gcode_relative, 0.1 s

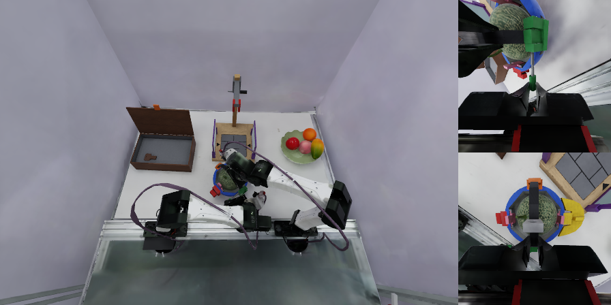R 196 -23 158, 41 36 -84, 65 -76 0, 18. L 96 11 117, 70 10 -70, -59 -48 -65, 15. Camera -132 25 973, 50 -2 -87, -1 -100 2

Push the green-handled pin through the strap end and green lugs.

T1 G91 G1 X0.0 Y0.0 Z0.0 A0.0 B0.0 C0.0 S0.0
T2 G91 G1 X0.0 Y0.0 Z0.0 A0.0 B0.0 C0.0 S0.0
